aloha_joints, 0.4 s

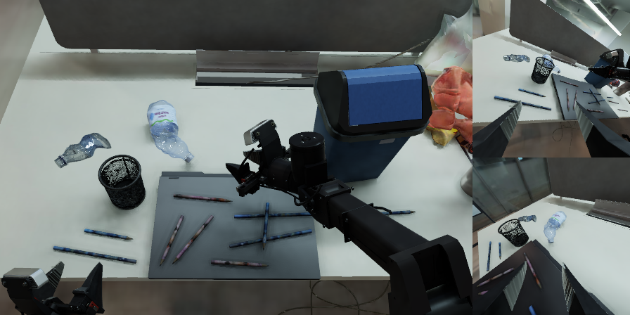R joints 21 115 78 10 -29 -2, 482 -7 144, 51 75 -42, 75 -63 -22, 54. L joints 1 3 1 -8 14 -20, 236 273 129, 96 -20 -18, -11 -91 40, 88. Camera -4 -2 856, 57 0 -82, 5 -100 3
[0.015, 0.051, 0.019, -0.143, 0.243, -0.355, 1.00, 0.372, 2.003, 1.365, 0.170, -0.508, -0.027, 0.61]

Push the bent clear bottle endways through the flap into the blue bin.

[0.015, 0.051, 0.019, -0.143, 0.243, -0.355, 1.00, 0.433, 2.478, 1.963, -0.068, -0.551, -0.074, 0.62]
